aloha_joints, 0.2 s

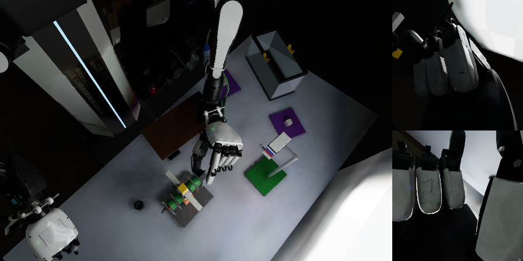R joints -62 -23 27 72 47 -120, 326 -344 129, 0 10 -99, -100 4 1, 46, tips 39 103 69, 40 33 75, 23 74 8, 39 72 -5, 53 72 -17. L joints 54 -81 75 -11 -90 49, 452 53 175, 12 -99 -5, 70 5 71, 52, tips 28 -110 74, 30 -33 77, 19 -74 9, 32 -73 -5, 47 -73 -20. Camera 541 -50 857, -27 23 -93, 65 76 0
[0.934, -1.417, 1.303, -0.193, -1.576, 0.847, 0.54, 0.028, -0.110, 0.074, 0.030, -0.033, 0.077, 0.019, -0.074, 0.009, 0.032, -0.073, -0.005, 0.047, -0.073, -0.020, -1.078, -0.408, 0.463, 1.251, 0.826, -2.098, 0.49, 0.039, 0.103, 0.069, 0.040, 0.033, 0.075, 0.023, 0.074, 0.008, 0.039, 0.072, -0.005, 0.053, 0.072, -0.017]

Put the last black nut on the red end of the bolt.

[0.933, -1.403, 1.289, -0.200, -1.563, 0.840, 0.61, 0.028, -0.110, 0.074, 0.030, -0.034, 0.077, 0.019, -0.074, 0.009, 0.032, -0.073, -0.005, 0.047, -0.073, -0.020, -1.078, -0.408, 0.463, 1.251, 0.826, -2.098, 0.53, 0.039, 0.103, 0.069, 0.040, 0.033, 0.075, 0.023, 0.074, 0.008, 0.039, 0.072, -0.005, 0.053, 0.072, -0.017]
